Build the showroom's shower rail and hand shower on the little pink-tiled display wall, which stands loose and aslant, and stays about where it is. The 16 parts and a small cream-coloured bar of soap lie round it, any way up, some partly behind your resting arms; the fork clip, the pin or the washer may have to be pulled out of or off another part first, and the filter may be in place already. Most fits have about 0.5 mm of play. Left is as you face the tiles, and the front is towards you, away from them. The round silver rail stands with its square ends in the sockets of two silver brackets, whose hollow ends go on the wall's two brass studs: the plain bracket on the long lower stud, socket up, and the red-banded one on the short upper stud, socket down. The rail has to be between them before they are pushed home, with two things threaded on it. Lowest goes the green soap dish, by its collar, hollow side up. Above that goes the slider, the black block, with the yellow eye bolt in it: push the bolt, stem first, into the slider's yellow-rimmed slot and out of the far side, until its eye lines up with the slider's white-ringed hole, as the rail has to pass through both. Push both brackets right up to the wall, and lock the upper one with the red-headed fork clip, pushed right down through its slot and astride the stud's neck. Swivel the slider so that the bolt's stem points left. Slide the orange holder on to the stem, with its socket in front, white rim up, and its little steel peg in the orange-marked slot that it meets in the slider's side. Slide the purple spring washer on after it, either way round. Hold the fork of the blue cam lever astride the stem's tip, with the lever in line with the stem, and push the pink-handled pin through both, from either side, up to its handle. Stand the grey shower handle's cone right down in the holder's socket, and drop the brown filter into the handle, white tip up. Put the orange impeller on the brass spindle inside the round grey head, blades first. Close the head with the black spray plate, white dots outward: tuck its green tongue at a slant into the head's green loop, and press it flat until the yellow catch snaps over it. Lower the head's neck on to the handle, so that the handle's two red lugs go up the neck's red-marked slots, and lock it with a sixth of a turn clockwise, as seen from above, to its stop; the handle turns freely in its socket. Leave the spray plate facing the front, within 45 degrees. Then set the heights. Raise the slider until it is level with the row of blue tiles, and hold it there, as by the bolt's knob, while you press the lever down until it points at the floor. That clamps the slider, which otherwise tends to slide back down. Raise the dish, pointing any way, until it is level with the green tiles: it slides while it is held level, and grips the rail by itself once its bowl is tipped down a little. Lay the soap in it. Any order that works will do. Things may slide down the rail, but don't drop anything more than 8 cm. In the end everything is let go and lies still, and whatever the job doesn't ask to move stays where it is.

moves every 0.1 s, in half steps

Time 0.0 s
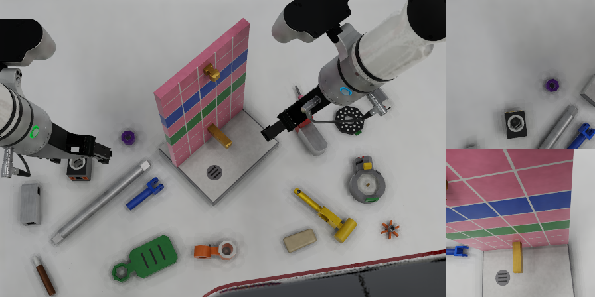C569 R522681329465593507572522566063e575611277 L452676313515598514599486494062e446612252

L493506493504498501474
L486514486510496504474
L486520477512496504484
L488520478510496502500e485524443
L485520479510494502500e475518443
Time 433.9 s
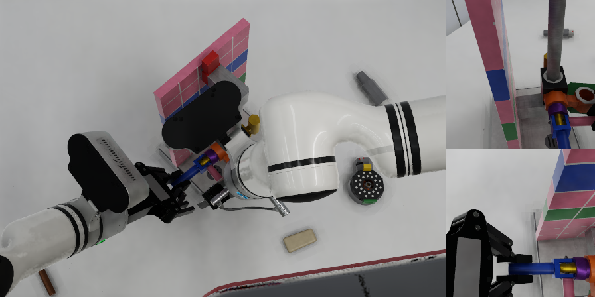C569 R500687307481596522575500566010e567592292 L486685308552570548565504424012e415604229

R498498502502498500506 L500500500500500500512
L500500498500500500509
R507506493 L498502500
R505504495
R505504497
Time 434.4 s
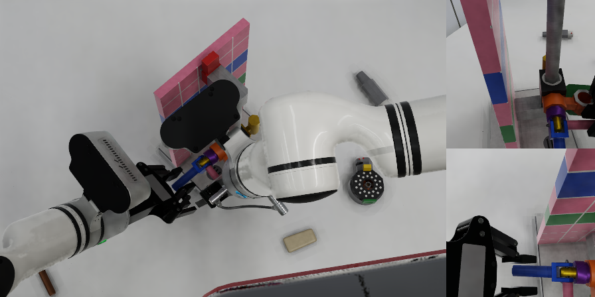C569 R500687308481595523575500566015e567591293 L487685308553570548565504424022e415604228

R504502499 L496502499
R505484495 L487490492
R508464491 L479476482
R507456495 L475472482
R511458498500498500500 L477476482
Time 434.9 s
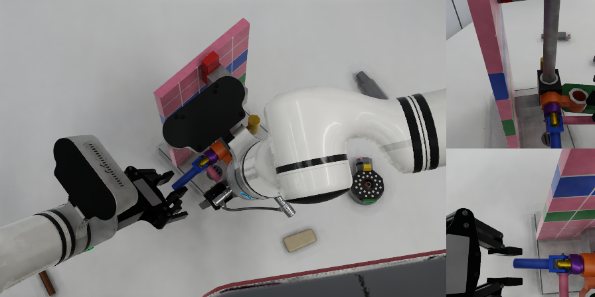C569 R501681305481596522575500566015e568589294 L484681305553570548565503424022e412601225

R513466504500490500500 L486486489
R514470511500482498500 L492496499
R516474513500482498500
R507482509500490500500
R510486514500488500500
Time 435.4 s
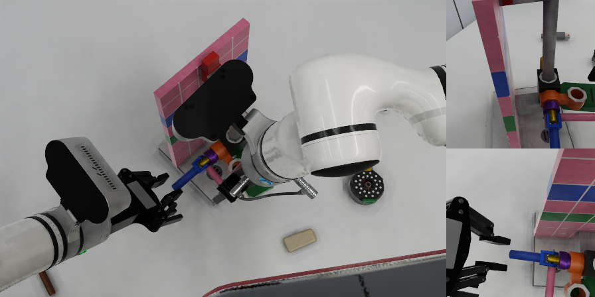C569 R505675307480596519566499575015e573584297 L483680304553570548565503424022e411600224

R513486516500482500500
R518484523502482500500
R515488519500486500500
R513490518500488500500
R516494523500486500500
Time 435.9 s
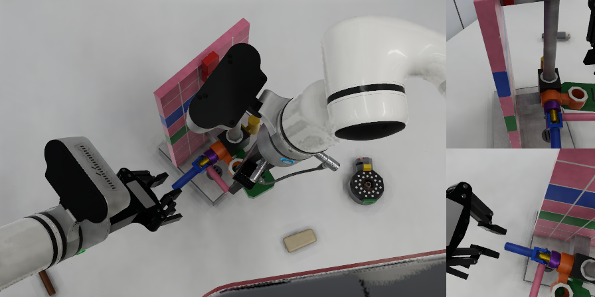C569 R508673310478596515552498585015e578580298 L482680304552570548565504424022e411600224

R520494528500484500500
R520494528500486500500
R518496527500488500500
R518498527500488500500
R518498527500486500500
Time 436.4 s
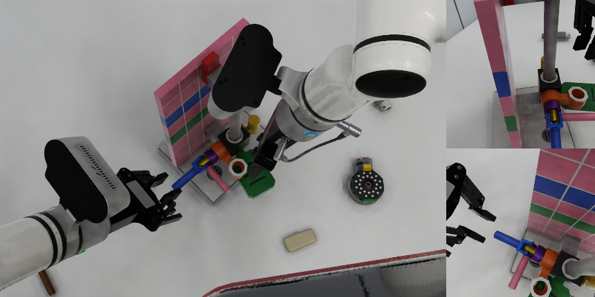C569 R513672316477597512539498592015e583578298 L482680304552570548565504424022e411600224

R518498527502486500500e519504497
R513498520502492502500e515506496
R513502516500494500500
R513500518500490500500
R512498522500490500500
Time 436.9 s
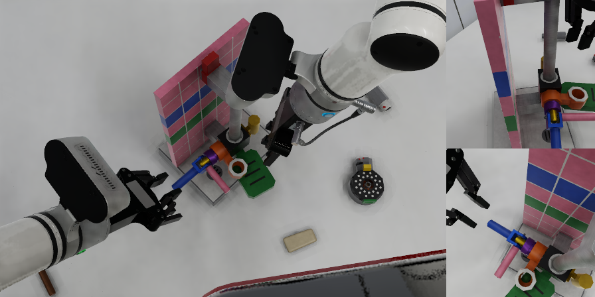C569 R516672320475596510528498596015e586578298 L482680304552570548565504424022e411600224

R511498520500492502500
R509498518500494502500
R510498516500494500500
R508498515502494500500
R505498509
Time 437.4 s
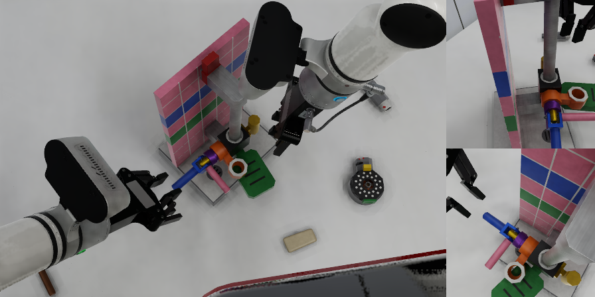C569 R519672324475596508522498598015e587578298 L482680304552570548565504424022e411600224

R505498509500496500500
R507498509500494500500
R506496511500496502500
R505496509500496502500
R506498511500498500500
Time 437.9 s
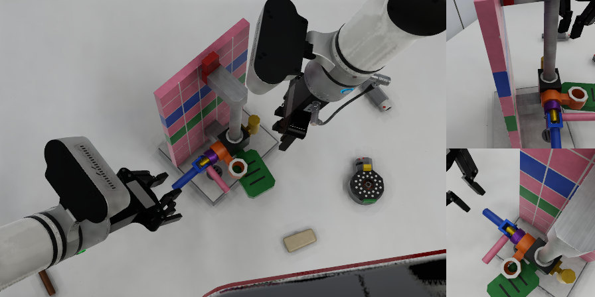C569 R520672325474596506517498599015e588578298 L482680304552570548565504424022e411600224

R507498509500496500500
R505498507
R503498507502498500500
R505498507
R505498507502496500500
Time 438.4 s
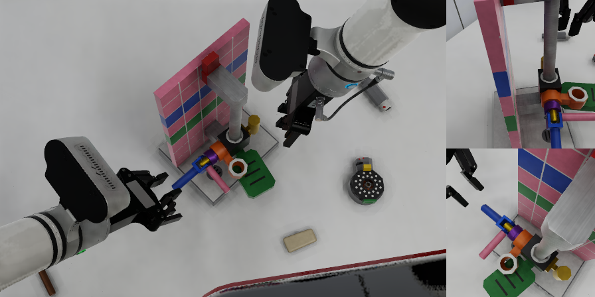C569 R521672326474596506514498599015e588577298 L482680304552570548565504424022e411600224

R503498507
R503498507500498500500
R503496507
R503496507500498500500
R503496509500496502500
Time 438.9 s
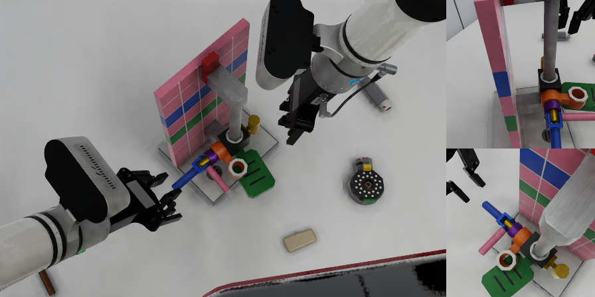C569 R522672327473596505511498599015e588577298 L482680304552570548565504424022e411600224

R505498509
R505498507500498500500
R503498505
R501498504
R499498504
